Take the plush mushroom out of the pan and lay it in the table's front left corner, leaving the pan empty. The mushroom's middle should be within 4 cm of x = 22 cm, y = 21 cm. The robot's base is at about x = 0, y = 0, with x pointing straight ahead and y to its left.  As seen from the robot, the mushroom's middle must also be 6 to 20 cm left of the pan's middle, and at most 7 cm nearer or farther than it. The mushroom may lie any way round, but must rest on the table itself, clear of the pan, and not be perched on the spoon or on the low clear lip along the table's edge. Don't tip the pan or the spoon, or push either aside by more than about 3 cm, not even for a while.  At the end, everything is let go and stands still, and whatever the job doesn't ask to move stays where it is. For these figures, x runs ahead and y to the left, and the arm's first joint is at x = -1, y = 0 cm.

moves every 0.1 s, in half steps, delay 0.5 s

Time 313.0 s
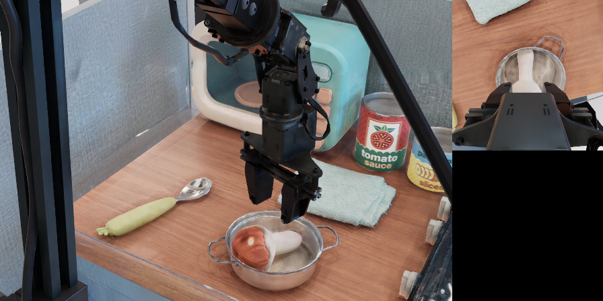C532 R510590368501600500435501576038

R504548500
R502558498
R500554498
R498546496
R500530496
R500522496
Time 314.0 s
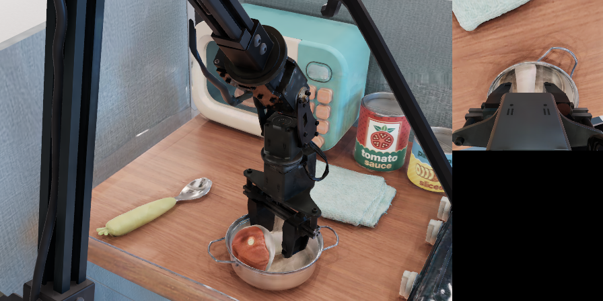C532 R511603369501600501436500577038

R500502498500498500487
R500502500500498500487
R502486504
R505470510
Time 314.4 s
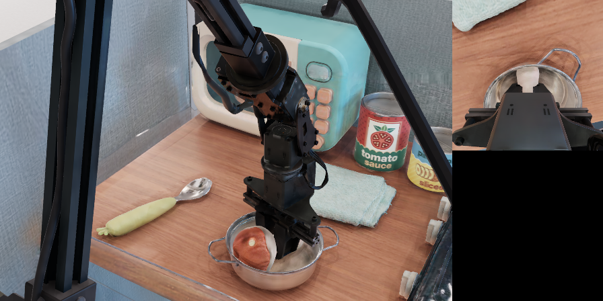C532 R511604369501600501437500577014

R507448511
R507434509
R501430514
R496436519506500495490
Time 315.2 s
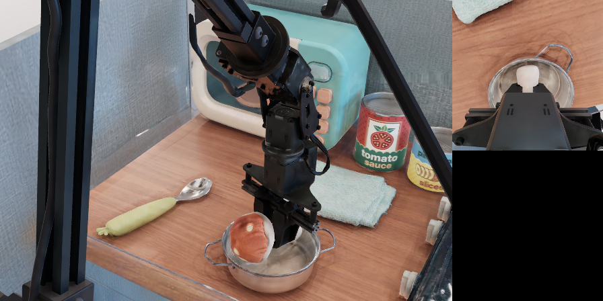C532 R511595368498600497436501577014

R501490508
R501490508
R501492508
R500496504
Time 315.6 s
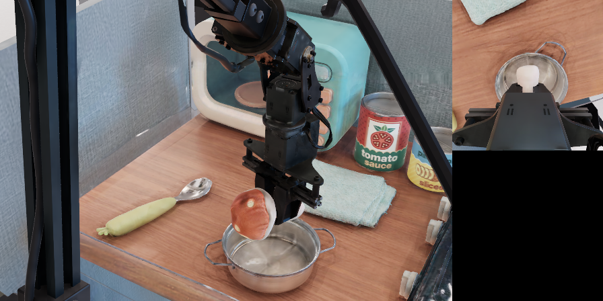C532 R511592368499600498437500577014

hold
hold
hold
hold
R481498510
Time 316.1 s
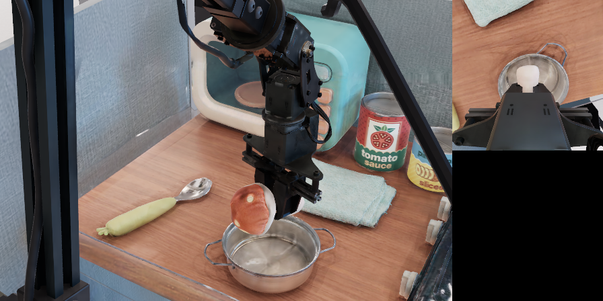C532 R511591369499600500436500577014

R464496520500504500490
R428494542500506500490
R401492554500508500490
R388496564500504500490
R384504562500502500490
R393514557500504500490
R402524548496502500490
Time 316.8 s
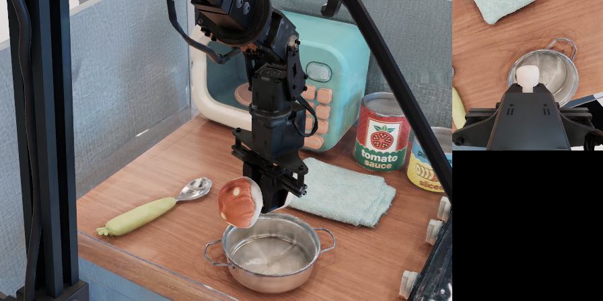C532 R502590374499600500443500582014

R420538540
R433548535
R457560514
R476566498
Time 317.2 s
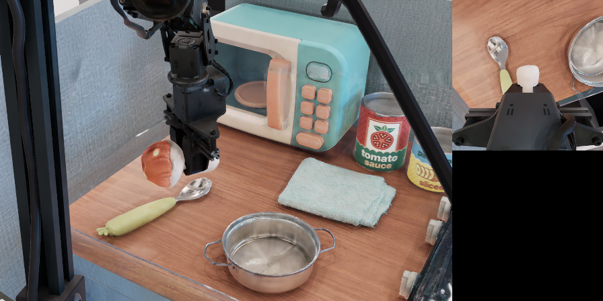C532 R483588386500600504449497586013

R499556488
R512546481
R514530478
R512518481
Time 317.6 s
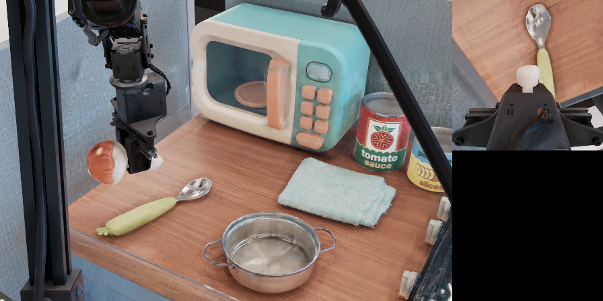C532 R470596393499600503448497586013

R511512487498502500518
R509512491498502500518
R507510493498500500515
R505508493
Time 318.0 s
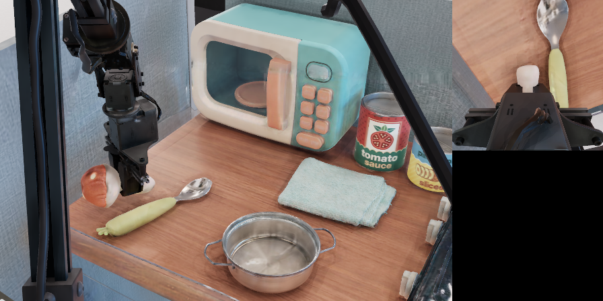C532 R469602392499600503448497586013

R507508493
R507508493
R504506496
R502506498
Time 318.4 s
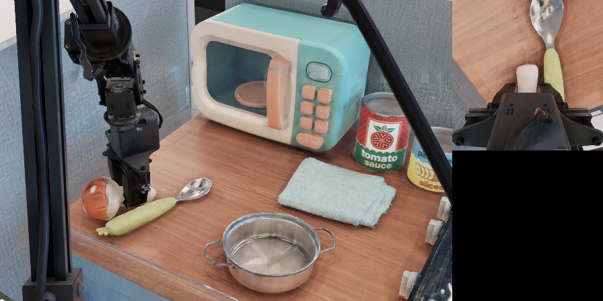C532 R470603391499600502449497586030

R502504496
R502504496
hold
hold
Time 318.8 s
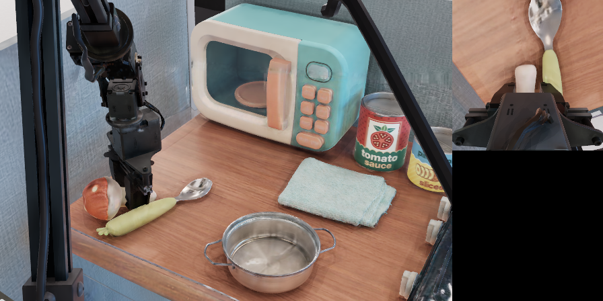C532 R470603391499600502448497586030

hold
R503484506
R503466512
R503438514
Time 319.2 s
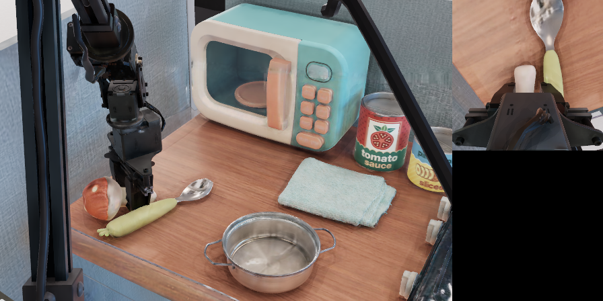C532 R471603391499600502448497586030

R504412516
R504412516508500499500
R502420516510500499500
R501452512
R499474510
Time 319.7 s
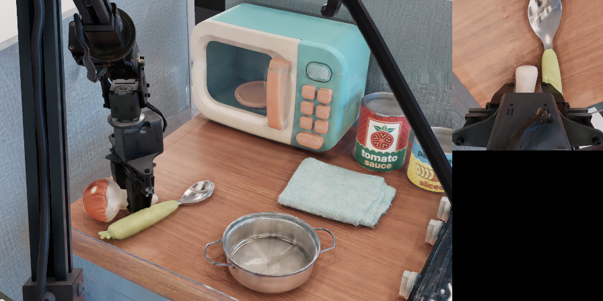C532 R471600389499600496448503586030

R499486508
R499488506
R499488506
R499488506
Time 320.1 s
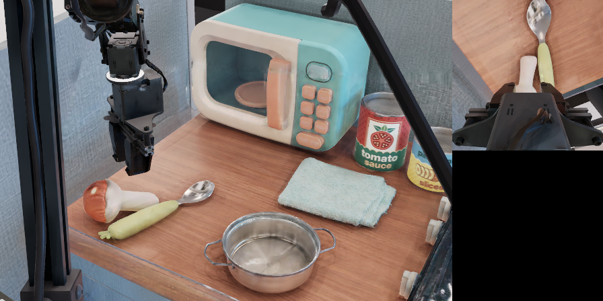C532 R472589390499600498449501586030

R501490506
R500492504
hold
hold
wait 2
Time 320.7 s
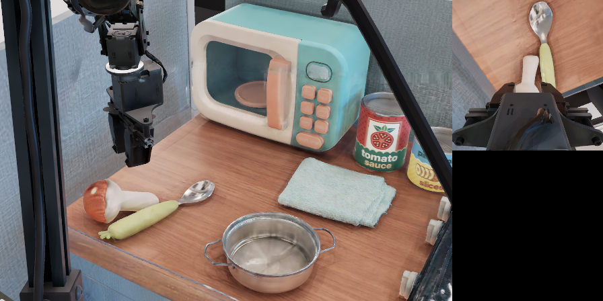C532 R472588391499600500449500586030

hold
hold
hold
hold
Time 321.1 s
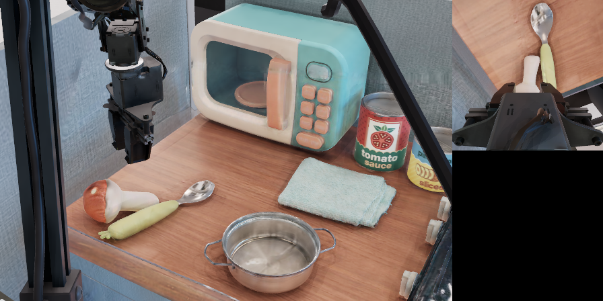C532 R472588391499600500449499586030

hold
hold
hold
hold
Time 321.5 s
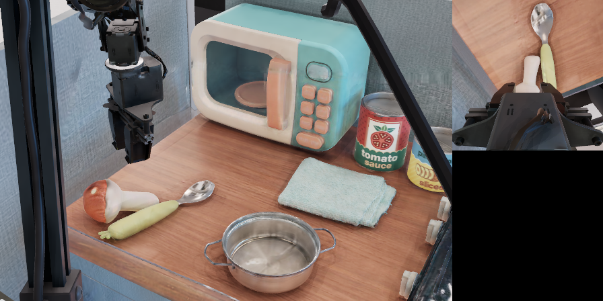C532 R472588391499600500449499586030

hold
hold
hold
hold
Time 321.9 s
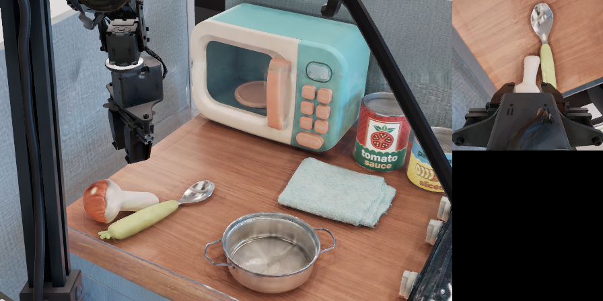C532 R472588391499600500449499586030

done
